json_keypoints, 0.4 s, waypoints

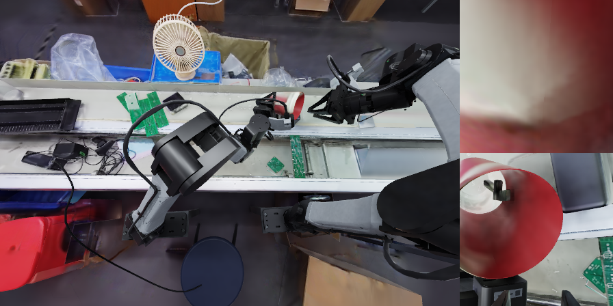R 323 -291 167, 34 46 -82, -22 -81 -54, 30. L 408 -196 96, 83 -56 -2, -29 -39 -87, 73. Camera 63 -1 559, 31 -4 -95, -4 -100 3
{"right": {"points": [282.4, -345.7, 265.9, 328.5, -270.7, 180.6, 317.3, -310.8, 153.7]}, "left": {"points": [308.8, -128.7, 98.2, 394.4, -214.6, 55.4, 421.2, -178.1, 136.4]}}

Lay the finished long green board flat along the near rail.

{"right": {"points": [246.3, -318.1, 235.7, 266.9, -252.3, 127.8, 252.8, -338.5, 109.4]}, "left": {"points": [336.4, -116.1, 110.5, 413.7, -211.8, 81.0, 451.9, -163.0, 132.4]}}
